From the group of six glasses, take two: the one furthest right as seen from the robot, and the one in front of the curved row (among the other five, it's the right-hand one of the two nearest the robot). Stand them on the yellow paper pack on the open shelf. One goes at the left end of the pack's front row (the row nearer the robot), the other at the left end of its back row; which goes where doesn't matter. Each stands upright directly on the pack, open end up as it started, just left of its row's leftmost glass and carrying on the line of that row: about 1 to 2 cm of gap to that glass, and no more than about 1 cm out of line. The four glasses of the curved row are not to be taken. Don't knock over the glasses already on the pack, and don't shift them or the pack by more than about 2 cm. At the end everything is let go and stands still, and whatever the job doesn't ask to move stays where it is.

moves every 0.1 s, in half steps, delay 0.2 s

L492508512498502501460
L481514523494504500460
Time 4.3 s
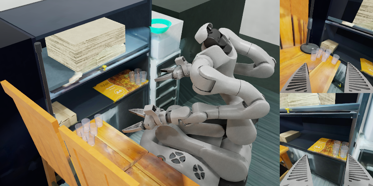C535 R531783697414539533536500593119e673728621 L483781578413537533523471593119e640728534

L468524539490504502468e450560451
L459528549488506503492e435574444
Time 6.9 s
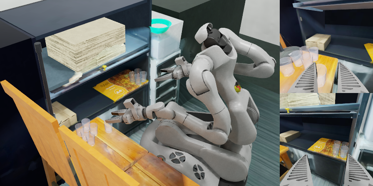C535 R531783697414539533536500593119e673728621 L457802611416542535539499592067e596768530

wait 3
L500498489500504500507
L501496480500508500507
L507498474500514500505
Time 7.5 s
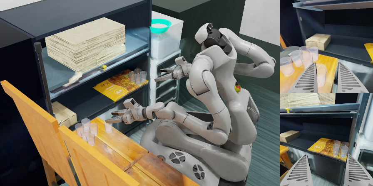C535 R531783697414539533536500593119e673728621 L457802610417542536539500592068e596768530

L510500470499518498500
L505514481500512500500
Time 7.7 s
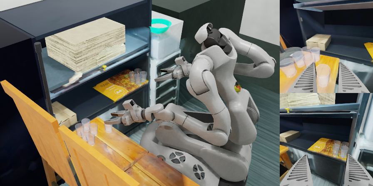C535 R531783697414539533536500593119e673728621 L456802607418542538542500591072e596767526

L502530495502508499500
L503526501
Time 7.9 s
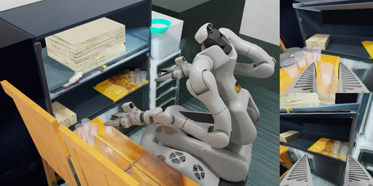C535 R531783697414539533536500593119e673728621 L456802604420542542547501588073e596765522

L499520503
L498520507
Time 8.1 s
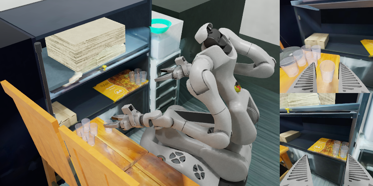C535 R531783697414539533536500593119e673728621 L456805603421542544549501587073e596764520

L498520507
L498516507
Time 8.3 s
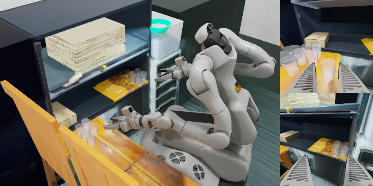C535 R531783697414539533536500593119e673728621 L456807603421543544549501587073e596764520

L498512507
L498506507
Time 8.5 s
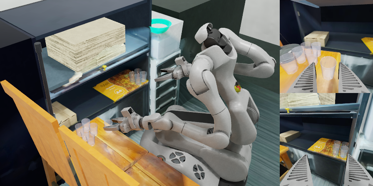C535 R531783697414539533536500593119e673728621 L456809603421543544549500587073e596764520

L498506507
L498508505
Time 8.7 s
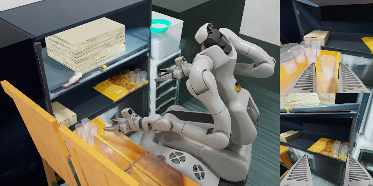C535 R531783697414539533536500593119e673728621 L456810603421543544549500587073e595764521

L499508503
L500508504
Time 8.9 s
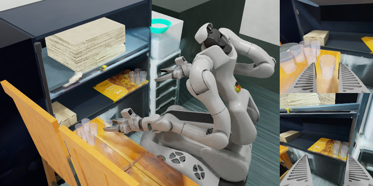C535 R531783697414539533536500593119e673728621 L455811604421543545549500587073e595765521

L500506504
L499502503500500500495
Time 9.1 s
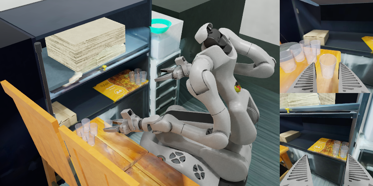C535 R531783697414539533536500593119e673728621 L455812604421542545549500587073e595765521

L499498503500500500495
L499498503500500500492
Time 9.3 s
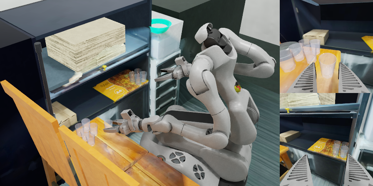C535 R531783697414539533536500593119e673728621 L455813604421542545549500587072e595765521

L501500502500500500492
L503502501500500500492
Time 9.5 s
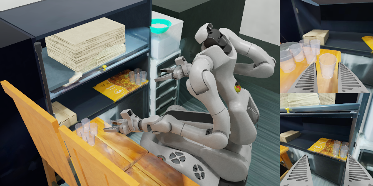C535 R531783697414539533536500593119e673728621 L455813604421542545549500587067e595765521

L503500501500500500492
L501500502500500500492
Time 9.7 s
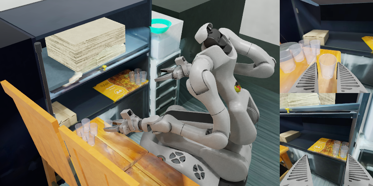C535 R531783697414539533536500593119e673728621 L455813604421542545549500587060e594765521

L501500502500500500492
L503500501500500500492
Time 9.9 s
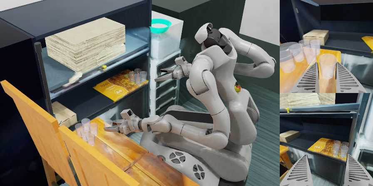C535 R531783697414539533536500593119e673728621 L455813604421542545549500587055e594765521

L503500501500500500492
L501500502500500500495
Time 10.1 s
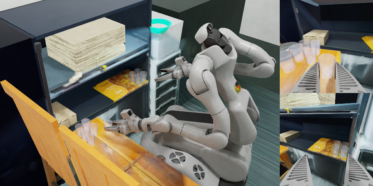C535 R531783697414539533536500593119e673728621 L455813604421542545549500587049e594765521

L501500502500500500495
L503500501500500500506
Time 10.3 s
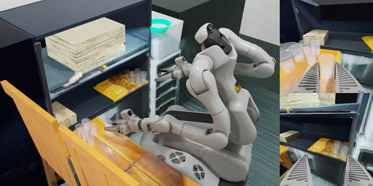C535 R531783697414539533536500593119e673728621 L455813604421542545549500587048e594765521

hold
hold
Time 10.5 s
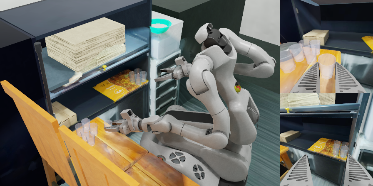C535 R531783697414539533536500593119e673728621 L455813604421542545549500587048e594765521

hold
L503480507
L503462512500502500500
L507460534500508500500
L509466556500514500500
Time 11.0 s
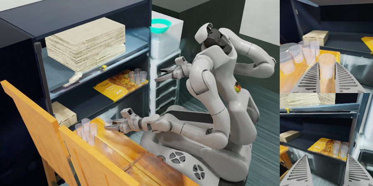C535 R531783697414539533536500593119e673728621 L455810605421542545550500587048e594765521

L508470559500514500500
L506480560500514500500
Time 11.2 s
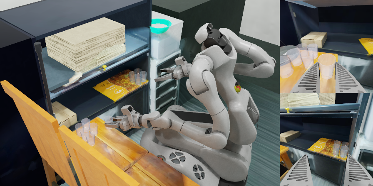C535 R531783697414539533536500593119e673728621 L456808607422542546551500586048e594765521

L510490569500518500500
L509494572501518502500
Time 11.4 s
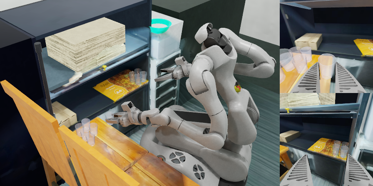C535 R531783697414539533536500593119e673728621 L457805615426543551557500582048e589767521

L504498542500510500500
L504498543500510500500
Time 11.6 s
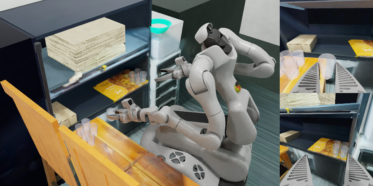C535 R531783697414539533536500593119e673728621 L459804623429542556562500578048e586768522

L509498561500516500500
L511496571500518500500
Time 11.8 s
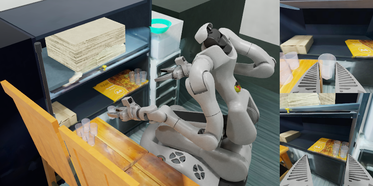C535 R531783697414539533536500593119e673728621 L459803627431542559565500576048e583769522

L502496542498510501500
L502498544498510501500
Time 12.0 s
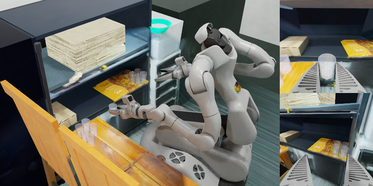C535 R531783697414539533536500593119e673728621 L461803634435542563569499572048e579770523

L508500559500514500500
L511496571500518500500
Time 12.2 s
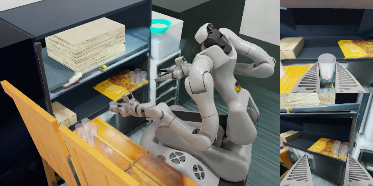C535 R531783697414539533536500593119e673728621 L461803639437542565572500569048e575771524

L504496542500510500500
L502496542501510502500
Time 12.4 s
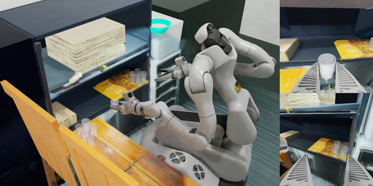C535 R531783697414539533536500593119e673728621 L463803644440542568575500566048e572771525

L509498561500516500500
L510494574500518500500
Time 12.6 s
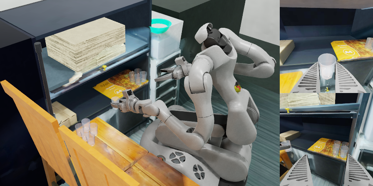C535 R531783697414539533536500593119e673728621 L463802649443542571578500563048e569772527

L500494543500510500500
L502496544500510500500
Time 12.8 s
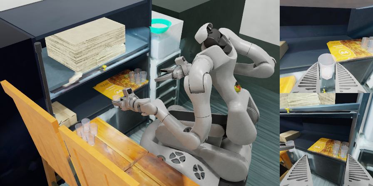C535 R531783697414539533536500593119e673728621 L465803657448542574582500557048e564772529

L509496561500514500500
L512494573500518500500
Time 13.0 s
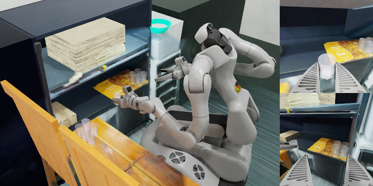C535 R531783697414539533536500593119e673728621 L466802662451542576584500554048e559773531

L502494542501510502500
L501494545501510502500
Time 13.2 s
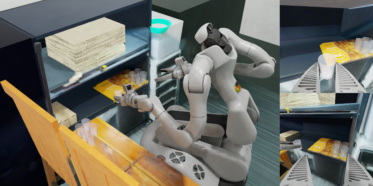C535 R531783697414539533536500593119e673728621 L467803668456542579587500549048e555773533

L508494564500514500500
L508490574500518500500
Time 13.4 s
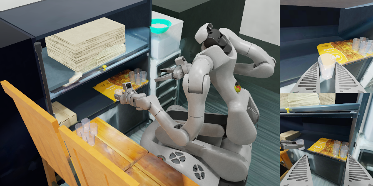C535 R531783697414539533536500593119e673728621 L468803673458543580589500546048e551773536

L501490545501510502500
L501492545501510502500
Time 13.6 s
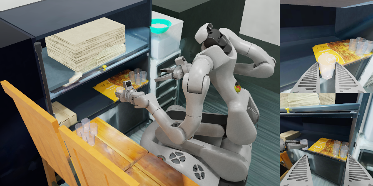C535 R531783697414539533536500593119e673728621 L470803680463543583591500541048e547773539

L508494564502514499500
L508488574503516501500
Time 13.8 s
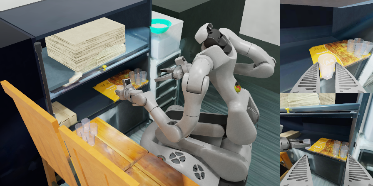C535 R531783697414539533536500593119e673728621 L470803684466543584593500537048e543772542

L501486547503510501500
L502488549503508501500
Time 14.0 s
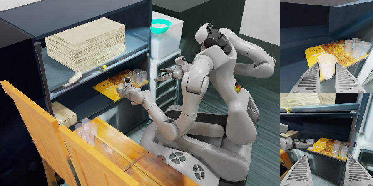C535 R531783697414539533536500593119e673728621 L471803690471543585595500532048e539771545

L506494564500510500500
L511492577500512500500
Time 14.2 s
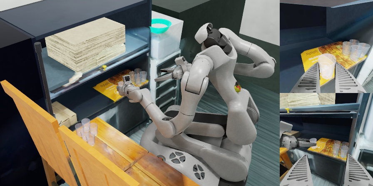C535 R531783697414539533536500593119e673728621 L472803695474543587596500529048e536770549

L499488548503506501500
L501490545503504501500
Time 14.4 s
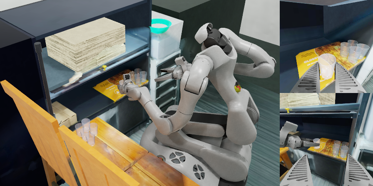C535 R531783697414539533536500593119e673728621 L473803702477543587597500525048e533769553

L505498550
L505494552501504502500
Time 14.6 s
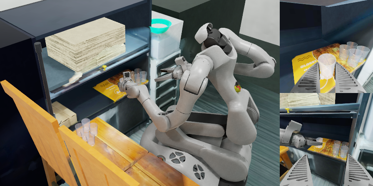C535 R531783697414539533536500593119e673728621 L473803706479543588597500523048e531768557

L502494542
L501494534
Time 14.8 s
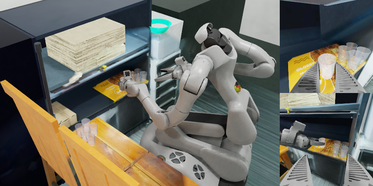C535 R531783697414539533536500593119e673728621 L474803711480543588598500522048e529767560

L500494522502502499500
L498494518
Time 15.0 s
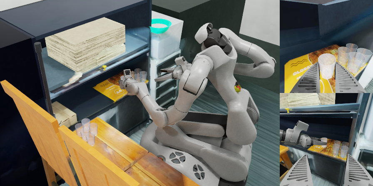C535 R531783697414539533536500593119e673728621 L475803714481543588598500521048e528766563

L501496519
L503494518
